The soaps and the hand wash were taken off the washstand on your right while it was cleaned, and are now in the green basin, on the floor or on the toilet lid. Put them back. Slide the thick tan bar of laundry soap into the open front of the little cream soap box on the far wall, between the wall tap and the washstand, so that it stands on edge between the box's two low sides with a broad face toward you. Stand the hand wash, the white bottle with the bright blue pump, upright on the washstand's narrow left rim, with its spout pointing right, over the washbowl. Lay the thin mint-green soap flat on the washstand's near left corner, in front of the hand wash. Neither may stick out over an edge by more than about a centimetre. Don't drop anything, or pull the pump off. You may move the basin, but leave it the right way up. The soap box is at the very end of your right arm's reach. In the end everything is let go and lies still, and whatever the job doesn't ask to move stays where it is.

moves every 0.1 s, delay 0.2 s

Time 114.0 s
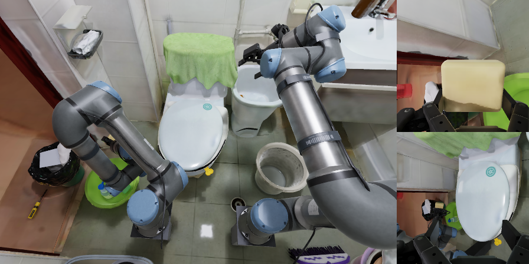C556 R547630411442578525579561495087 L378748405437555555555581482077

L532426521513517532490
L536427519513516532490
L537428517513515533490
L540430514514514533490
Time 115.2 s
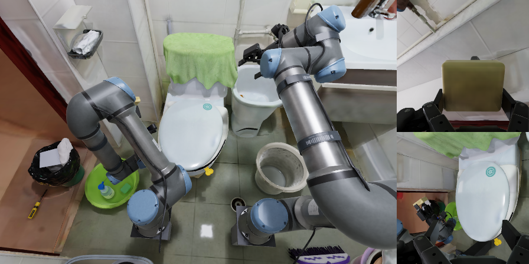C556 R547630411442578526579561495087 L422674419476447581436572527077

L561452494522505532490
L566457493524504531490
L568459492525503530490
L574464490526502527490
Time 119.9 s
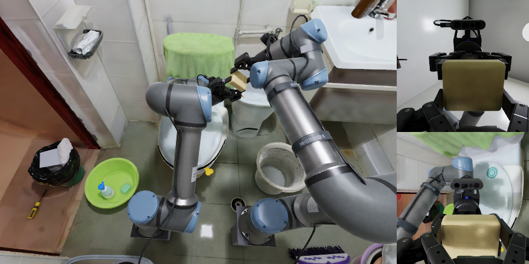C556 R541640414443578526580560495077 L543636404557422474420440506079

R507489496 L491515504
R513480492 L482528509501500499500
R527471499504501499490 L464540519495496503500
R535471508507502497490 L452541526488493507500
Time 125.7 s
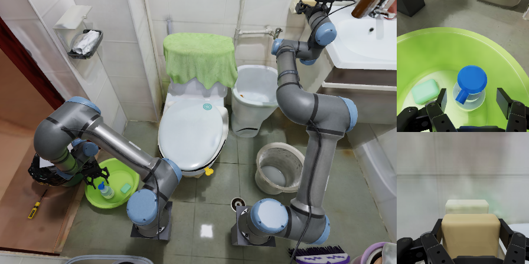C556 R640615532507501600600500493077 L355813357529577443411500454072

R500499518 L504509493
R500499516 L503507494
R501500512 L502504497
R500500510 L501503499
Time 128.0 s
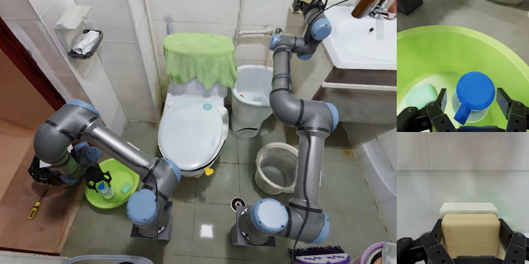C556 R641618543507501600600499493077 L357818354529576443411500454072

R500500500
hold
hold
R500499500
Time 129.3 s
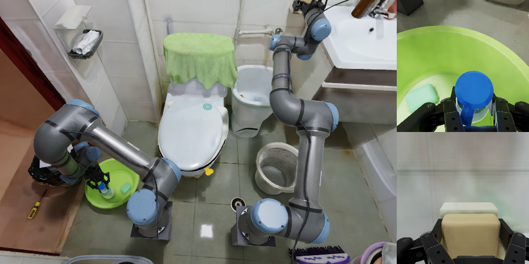C556 R641618543507500600600500493077 L357818354530576442411500454042

R500500500500500500514 L499482500
R500500499500500500511 L499464499
R500500499500500500511 L503440503
R500500499500500500508 L508431507501501500490
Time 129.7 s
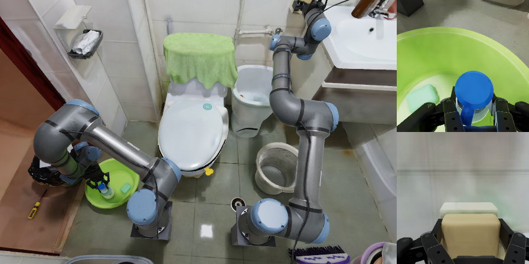C556 R641618543507501600600500493080 L357813354530576442411500454042

R499495494 L519425516501503499490
R498495490 L526427521501505499490
R498495480 L533431526501506499490
R498495474 L536433527502506499490
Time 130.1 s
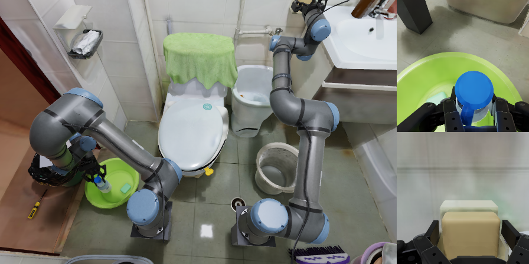C556 R640618541507501600600500493087 L364784359528576442409501458042

R497496463 L540436529502507498490
R495494458 L541438531502507498490
R488498453501499498500 L543440531503508499490
R481502453501499496500 L544441531503507500490
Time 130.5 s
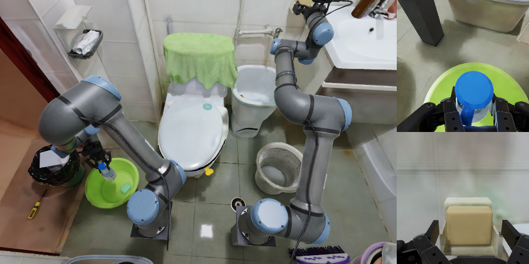C556 R640618530507501600600500493087 L376764369526577441406504465042

R472508452501498493500 L546441531504508500490
R467509451501498492500 L546442531504508499490
R464512451501498491500 L546442531505508499490
R462512451501498491500 L547442531505508500490
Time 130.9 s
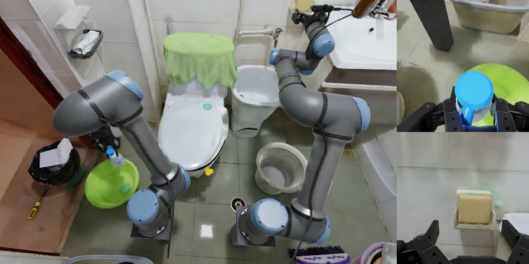C556 R632620513505499600600493495087 L392744380520579442404506474042

R461514452501497491500 L549443531506508500490
R461515453502497491500 L550444530506508500490
R461516453502497491500 L551445529507508500490
R460516454502497491500 L552445529507508500490
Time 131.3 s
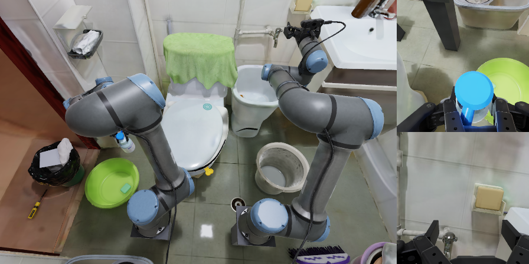C556 R617627493500497600598481499087 L411721393514583446401508486042

R461516454501497491500 L554447528508509499490
R460517454501497491500 L555449527507509499490
R460517454501497490500 L559453526508509498490
R460517454502497490500 L562455525507509498490
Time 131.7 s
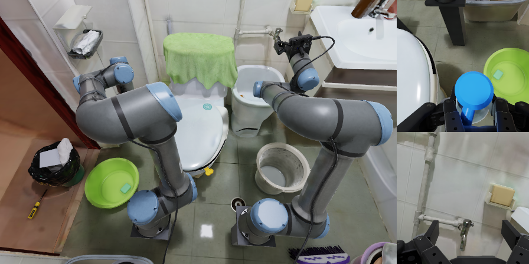C556 R605632478497495600596471502087 L428705403510587451400509496042

R460517454502496490500 L565458524508509497490
R460517454502496491500 L566460523507509497490
R460517455502496491500 L568463523508509496490
R460517455502496491500 L569464522508509495490
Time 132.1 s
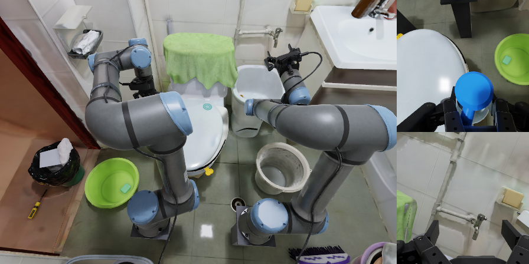C556 R591639460491493599591460506087 L450690413507591458401512509042

R460518455501495490500 L570466521508509495490
R459518455501494490500 L569466520507509495490
R459518457502494490500 L570467520507510495490
R459518459502494490500 L571468520508510494490
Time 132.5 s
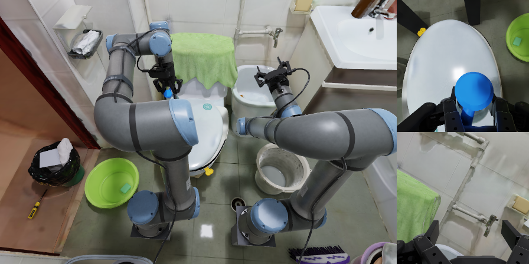C556 R577645443484493598585449510087 L475677421508594467404516521042

R460517466502494490500 L572469519509509494490
R461516472501493491500 L572468519509509494490
R465512491501494493500 L571468519509509494490
R470508505500495494500 L572468518509509494490
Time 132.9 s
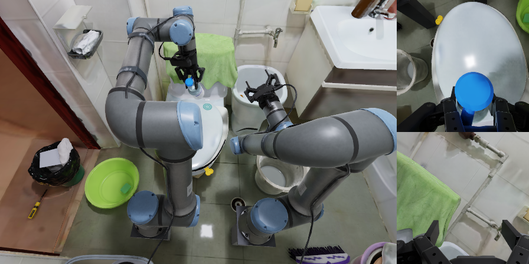C556 R563652430475492597578439515087 L501666429511596476408519534042

R482502520500498497500 L570470516509508494490
R492500524 L567471516509508494490
R498499518 L559475514508507494490
R500500508 L552478512507506495490
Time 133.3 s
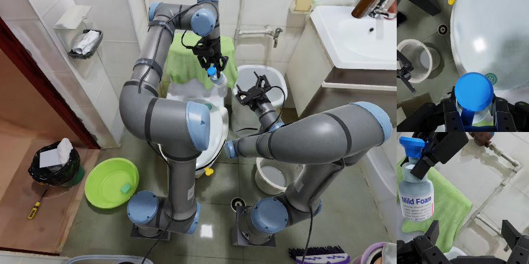C556 R555653434471493595574435518087 L526655437516598485414521546042

L542482509506505496490
L537484508506504496490
L521490505503503498490
L509495502
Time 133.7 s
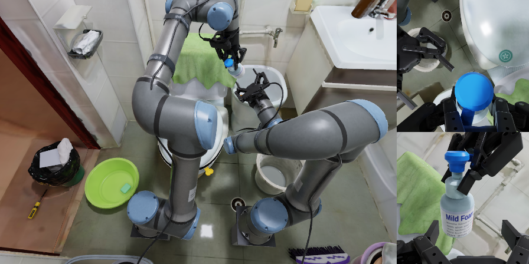C556 R555653436471494595574435518087 L543647441520598493419521554042

hold
hold
hold
hold
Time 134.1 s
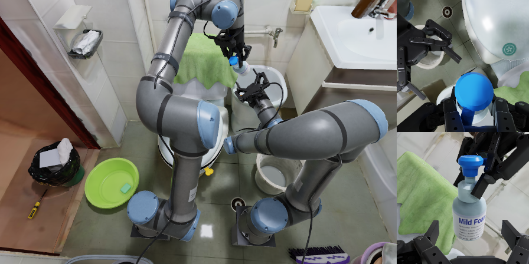C556 R555653436471494595574435518087 L544647442520598492419521555042

R499500509
R498499518499499500500
R496499526
R495499527499498500500
R494499525
R494499522
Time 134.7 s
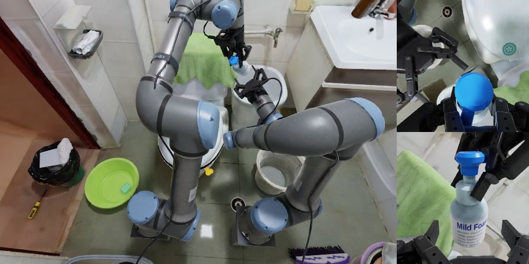C556 R553653443470494595574435519087 L544647441520598493419521555042

R495500517
R496500514
R497500510
R498500508
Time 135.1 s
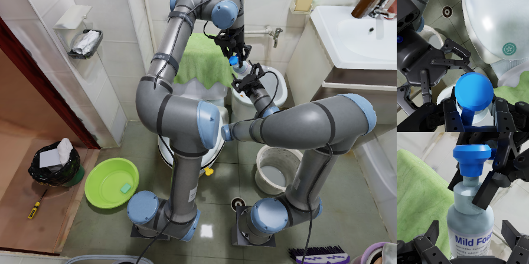C556 R551652450469494595573435520087 L544647441520598493419521555042

R499501504
R499501502
hold
hold
